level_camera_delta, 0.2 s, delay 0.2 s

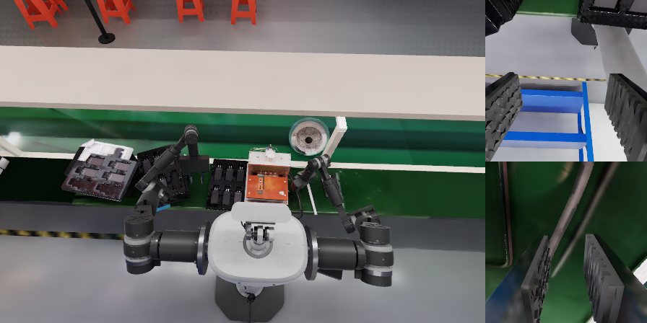R 324 1405 618, -5 100 0, 83 4 56, 21. L -247 1214 578, 0 86 -50, 100 0 1, 53. Camera 1445, -1 87 50, 100 1 0

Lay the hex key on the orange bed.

R490502486504444519499 L500500500500500500499
